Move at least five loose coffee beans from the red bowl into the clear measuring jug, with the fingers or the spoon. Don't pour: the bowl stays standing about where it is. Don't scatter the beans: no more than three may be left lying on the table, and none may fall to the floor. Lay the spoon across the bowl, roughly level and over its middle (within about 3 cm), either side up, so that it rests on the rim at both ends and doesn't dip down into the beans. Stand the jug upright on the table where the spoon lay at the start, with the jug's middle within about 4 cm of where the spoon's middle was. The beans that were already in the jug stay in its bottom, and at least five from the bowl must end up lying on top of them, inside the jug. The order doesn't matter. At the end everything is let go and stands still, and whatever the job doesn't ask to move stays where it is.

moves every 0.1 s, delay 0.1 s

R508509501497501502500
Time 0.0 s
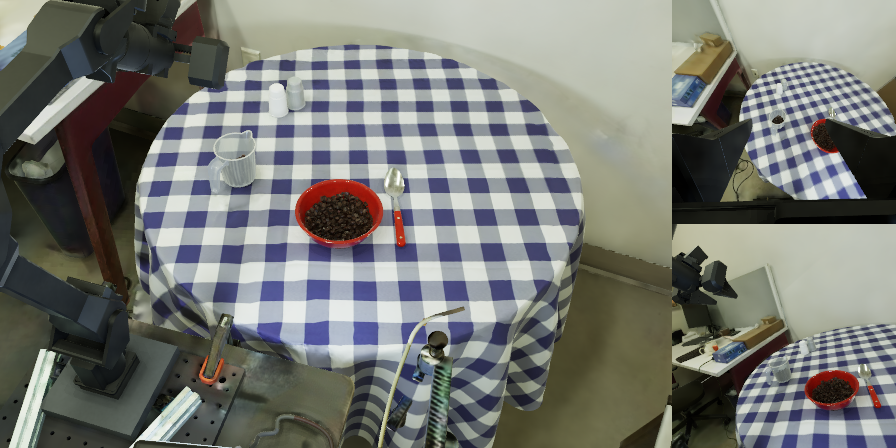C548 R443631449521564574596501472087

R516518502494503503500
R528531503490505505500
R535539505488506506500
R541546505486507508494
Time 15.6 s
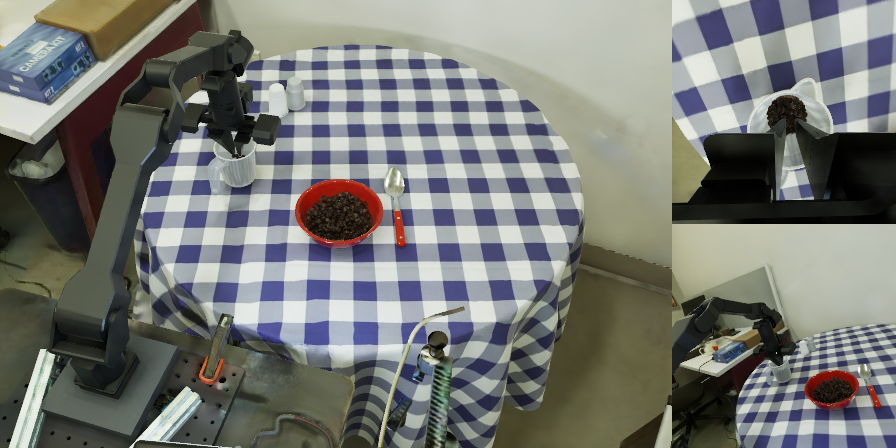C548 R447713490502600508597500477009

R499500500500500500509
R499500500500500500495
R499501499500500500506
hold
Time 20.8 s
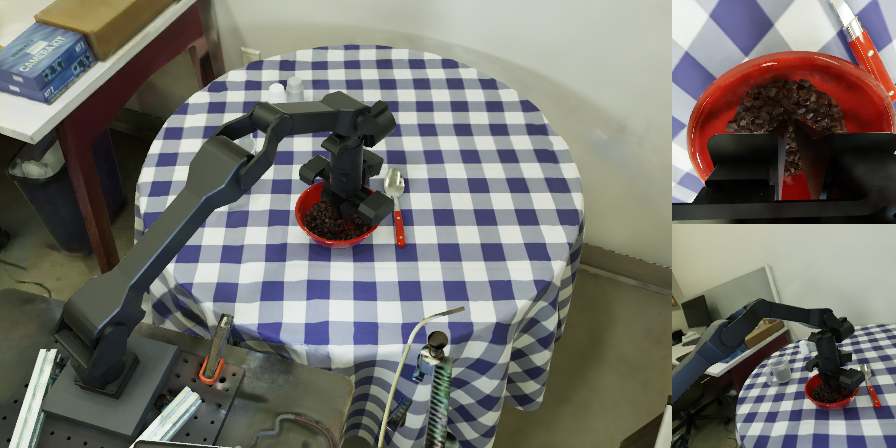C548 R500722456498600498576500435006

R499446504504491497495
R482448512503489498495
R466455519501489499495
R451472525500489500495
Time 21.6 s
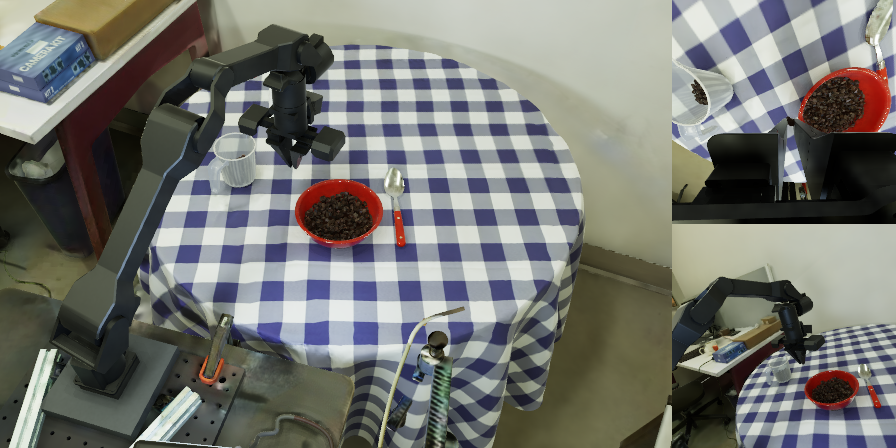C548 R471700471500600500592500461006

R445499529502489499495
R450498526502490499495
R455497523502491499495
R469498516501494499495
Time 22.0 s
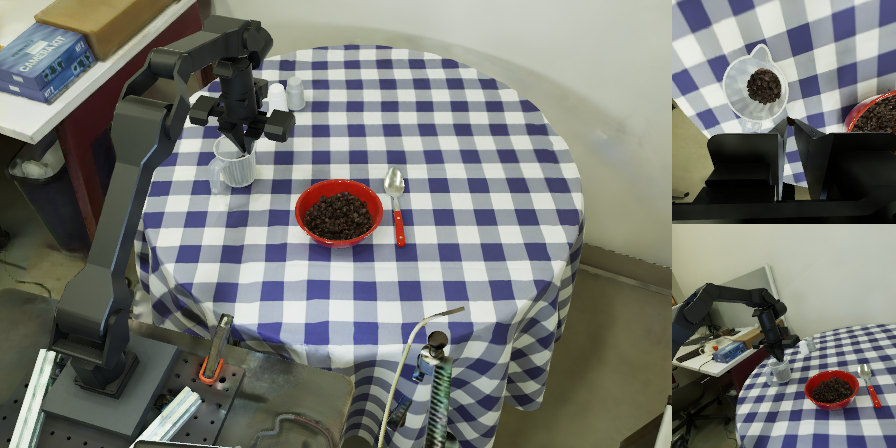C548 R450701481500600502597500475006

R480498512501496500495
R492498506
R498497503
R501497501
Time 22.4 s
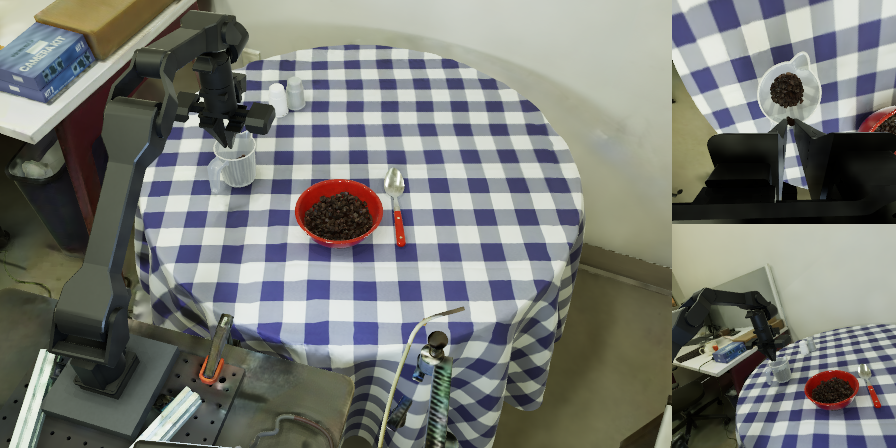C548 R445701483500600502598500478006

R501497501
R500498501
R500497501
R501497501
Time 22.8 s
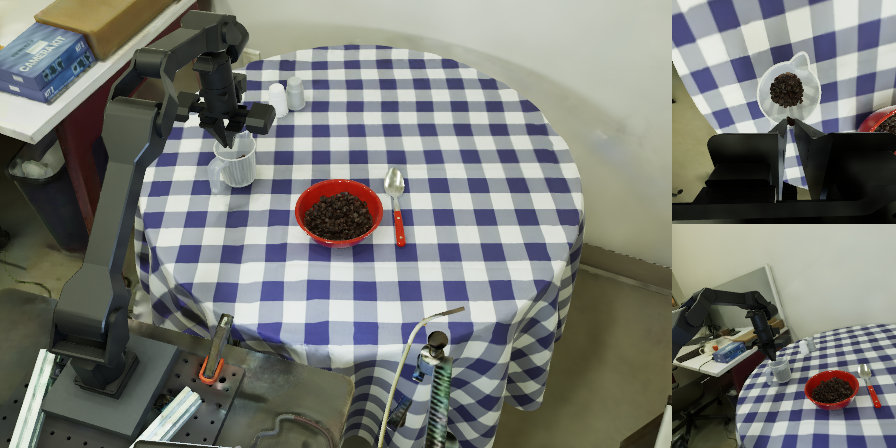C548 R445701483500600502598500478006

R500498501
hold
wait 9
R502506509503500499496
R505511518507500498496
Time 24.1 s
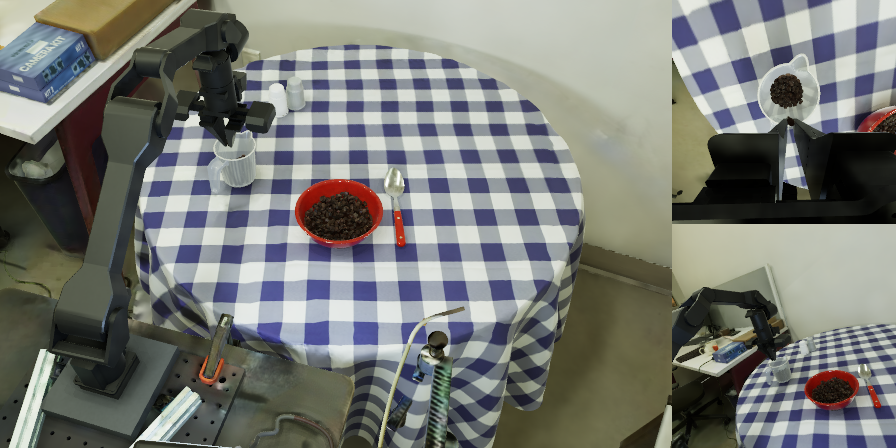C548 R445701484501600503598500478005

R506518520507500498496
R504524515504500499496
R502523508
R501519503499500500496
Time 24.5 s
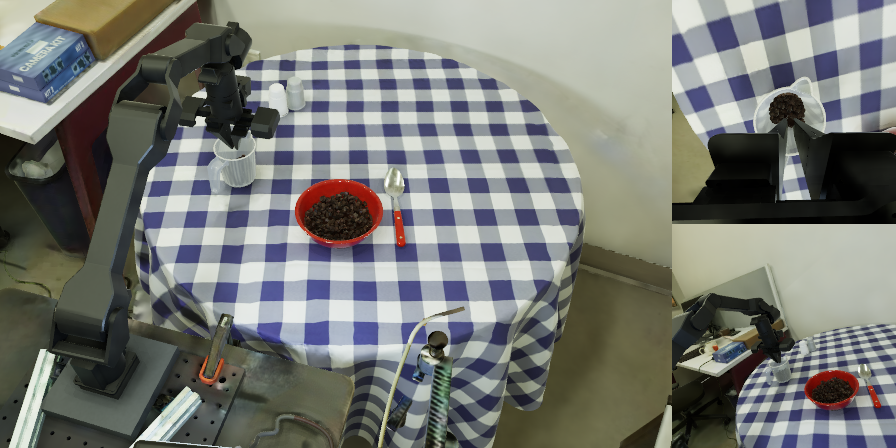C548 R447710490502599510598500478005

R500510501499500500514
R500504501500500500513
R501500500500500500512
hold
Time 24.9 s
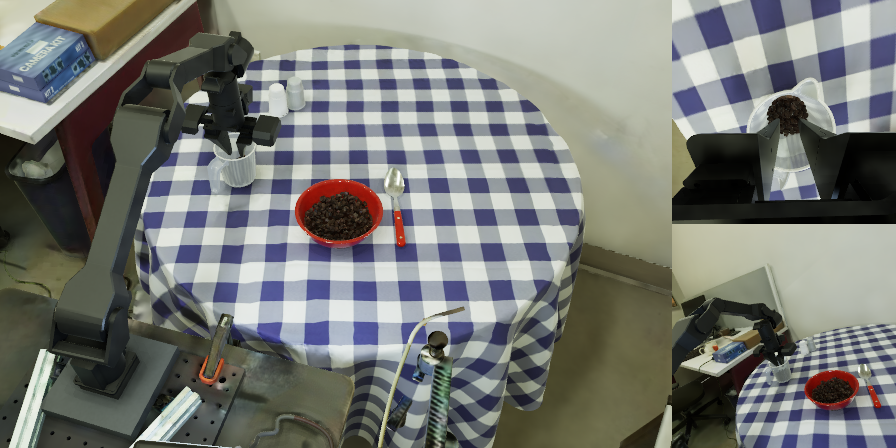C548 R447712490502600509598500478014

hold
hold
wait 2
R500488500501502500500
R500476500502504500500
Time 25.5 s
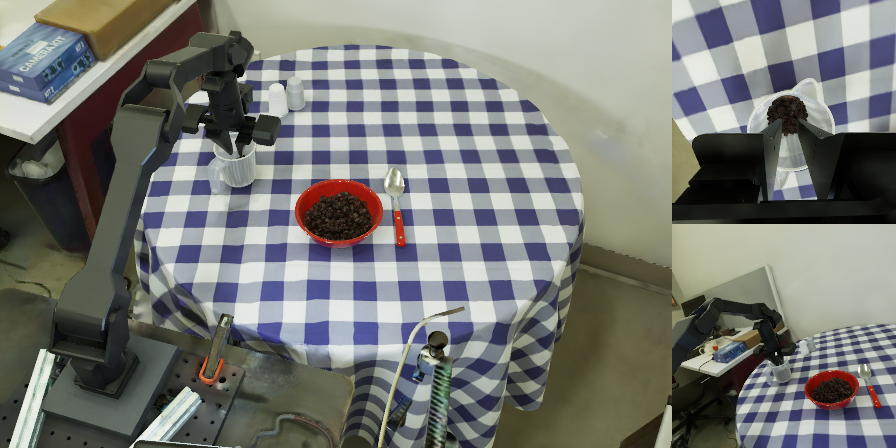C548 R447711490502600509597500477018

R507461496503507500500
R514454491503509500500
R532472477498511501508
R547492466494511502508
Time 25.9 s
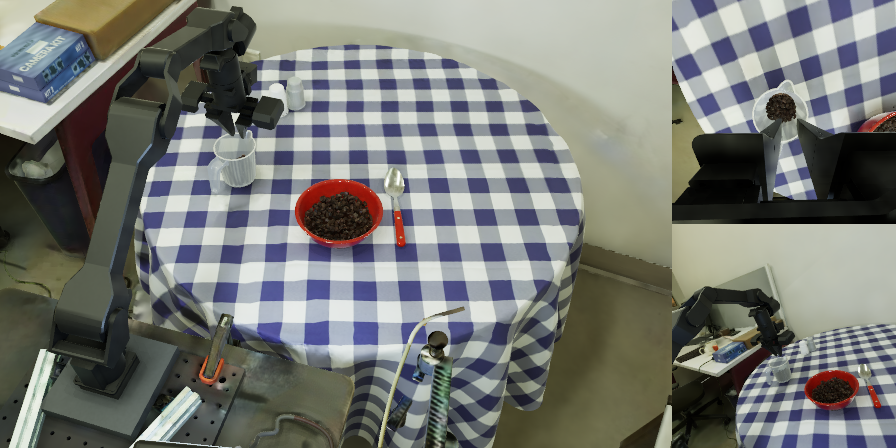C548 R452696487503599511594501466022

R554507459492512503512
R553508460494511503507
R551508461496511502512
R551508461497510501506
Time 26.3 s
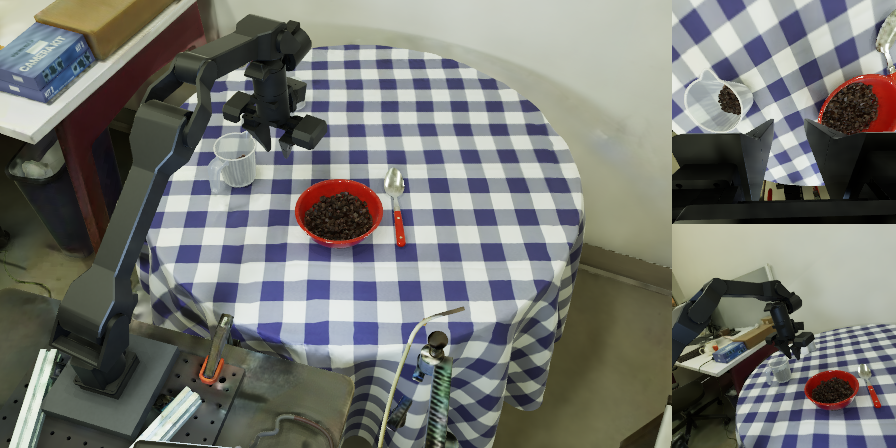C548 R474699471500600502587501451037

R550510462498511501512
R549513464498510501507
R540522470498509501506
R532530476498509501500
